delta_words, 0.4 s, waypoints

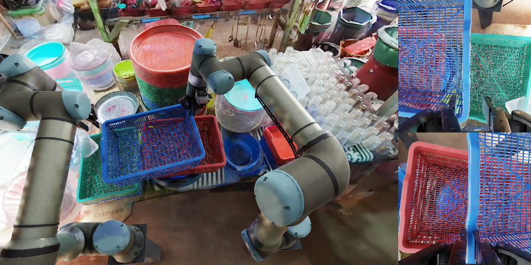R -48 707 593, -20 98 -8, -94 -22 -26, 11. L -429 644 480, 18 98 9, -94 20 -26, 39. Camera 1702, -2 82 57, 100 2 0

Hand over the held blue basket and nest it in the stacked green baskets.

R right 0 tipaway 0 close 11 L right 10 down 56 away 4 tipaway 0 open 1
